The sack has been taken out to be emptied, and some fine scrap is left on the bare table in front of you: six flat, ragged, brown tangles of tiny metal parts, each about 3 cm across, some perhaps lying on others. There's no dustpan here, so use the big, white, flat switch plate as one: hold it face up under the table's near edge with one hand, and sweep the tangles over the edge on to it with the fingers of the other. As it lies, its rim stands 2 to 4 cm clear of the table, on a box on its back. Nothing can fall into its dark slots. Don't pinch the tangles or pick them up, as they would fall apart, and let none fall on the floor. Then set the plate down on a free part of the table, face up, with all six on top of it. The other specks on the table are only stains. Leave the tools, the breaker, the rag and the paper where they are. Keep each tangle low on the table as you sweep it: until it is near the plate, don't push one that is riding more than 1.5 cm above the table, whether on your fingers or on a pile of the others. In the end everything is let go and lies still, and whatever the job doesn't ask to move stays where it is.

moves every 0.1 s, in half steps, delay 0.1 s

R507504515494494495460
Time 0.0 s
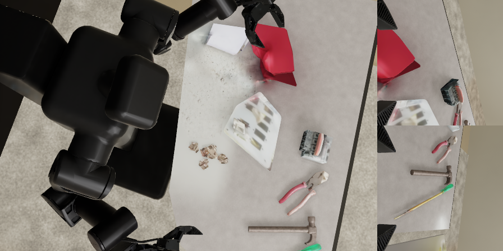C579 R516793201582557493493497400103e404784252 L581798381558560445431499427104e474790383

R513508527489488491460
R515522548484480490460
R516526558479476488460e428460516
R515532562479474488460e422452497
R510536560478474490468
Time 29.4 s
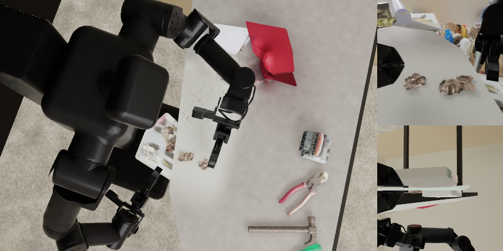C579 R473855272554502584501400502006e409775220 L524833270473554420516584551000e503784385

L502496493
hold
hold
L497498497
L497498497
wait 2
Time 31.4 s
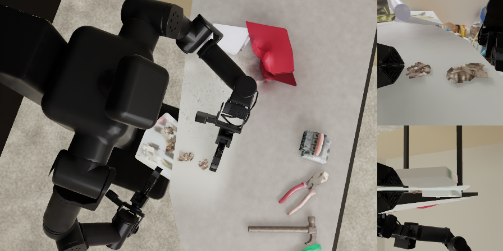C579 R473855272554502584501400502006e409775220 L525841268472553420517585550000e505783380

L474508512
L469508516
L470508518
L470508518
L470508518
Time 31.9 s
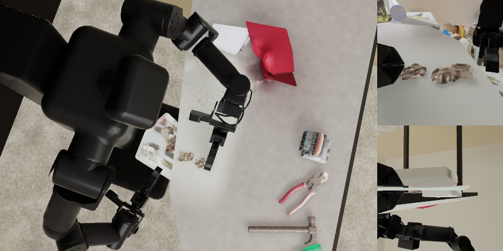C579 R473855272554502584501400502006e409775220 L519841269472552419517585549000e501784383

L476508516
L476508516
L474508517
L470508518
L470508518
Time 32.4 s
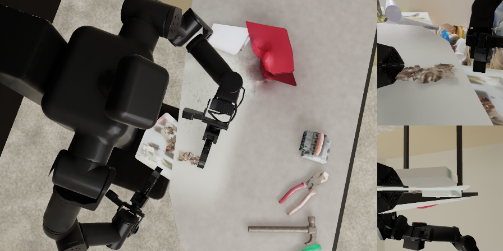C579 R473855272554502584501400502006e409775220 L512841272472552419517585549000e496785388

L470508518
L472508517
L476508516
L476508516
L474508517
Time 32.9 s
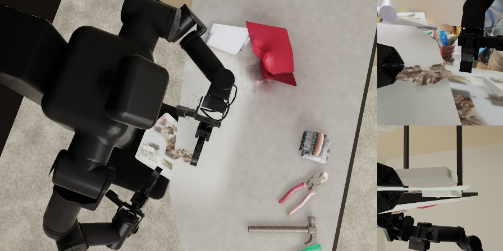C579 R473855272554502584501400502006e409775220 L505841274472552419517585549000e491785392

L470508518
L470508518
L470508518
L472508517
L476508516
